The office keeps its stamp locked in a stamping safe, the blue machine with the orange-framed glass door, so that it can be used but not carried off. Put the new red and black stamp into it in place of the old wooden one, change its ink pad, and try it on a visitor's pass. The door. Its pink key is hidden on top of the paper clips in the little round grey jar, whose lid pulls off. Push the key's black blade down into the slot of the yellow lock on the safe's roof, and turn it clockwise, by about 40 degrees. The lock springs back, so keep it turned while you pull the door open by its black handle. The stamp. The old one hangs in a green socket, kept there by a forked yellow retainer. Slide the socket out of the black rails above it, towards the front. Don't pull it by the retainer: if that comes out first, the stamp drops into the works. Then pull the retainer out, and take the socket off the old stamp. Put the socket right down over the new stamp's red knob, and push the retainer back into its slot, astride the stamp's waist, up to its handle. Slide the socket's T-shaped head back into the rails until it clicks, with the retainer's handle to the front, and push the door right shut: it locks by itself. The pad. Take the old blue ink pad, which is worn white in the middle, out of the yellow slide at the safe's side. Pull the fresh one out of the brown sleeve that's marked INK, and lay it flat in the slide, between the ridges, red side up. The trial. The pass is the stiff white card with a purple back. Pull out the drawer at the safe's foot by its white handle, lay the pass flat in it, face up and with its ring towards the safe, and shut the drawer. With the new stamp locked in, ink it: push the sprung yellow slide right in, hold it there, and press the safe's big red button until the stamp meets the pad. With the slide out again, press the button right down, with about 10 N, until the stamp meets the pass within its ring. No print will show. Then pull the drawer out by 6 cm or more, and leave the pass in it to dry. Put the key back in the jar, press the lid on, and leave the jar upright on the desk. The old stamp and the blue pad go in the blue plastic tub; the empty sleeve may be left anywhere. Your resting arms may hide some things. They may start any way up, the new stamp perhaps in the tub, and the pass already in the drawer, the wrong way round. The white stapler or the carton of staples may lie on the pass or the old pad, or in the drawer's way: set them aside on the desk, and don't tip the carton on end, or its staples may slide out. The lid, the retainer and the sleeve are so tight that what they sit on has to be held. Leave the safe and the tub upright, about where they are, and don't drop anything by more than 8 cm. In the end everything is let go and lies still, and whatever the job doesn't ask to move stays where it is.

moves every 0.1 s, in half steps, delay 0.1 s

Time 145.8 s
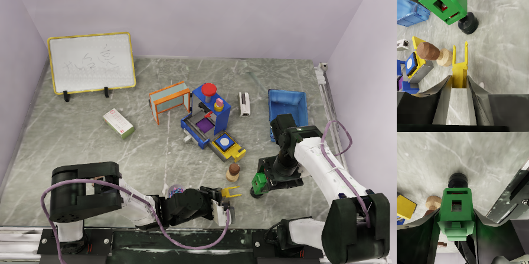C559 R559716336502600498519497402046 L530723330585536539514556419024

R500520503 L525512507
R500518503 L518514505
R500518503 L511516503
R500518503 L511516503
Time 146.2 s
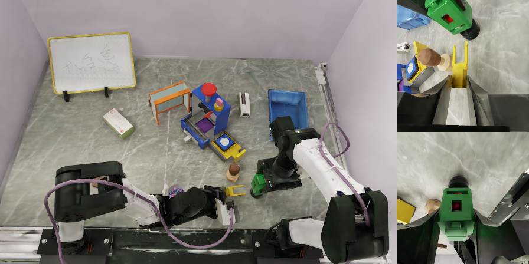C559 R559719337502600498519498402046 L532722330585535539514556419024

R500520500 L511516503
R499520501 L511516503
R500518500 L508514503
R500512500 L504510502
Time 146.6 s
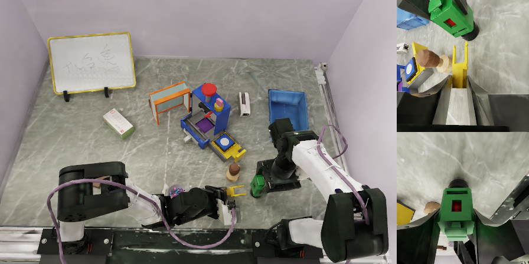C559 R559721336502600498519498402046 L533724331585536539514556419024

R499508501 L501504501
R500506500
R500506500
R500506500
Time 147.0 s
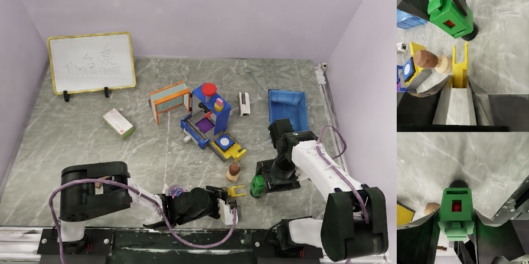C559 R559722337502600499519498402046 L533724331584537539514556418024

R500504500
hold
hold
hold
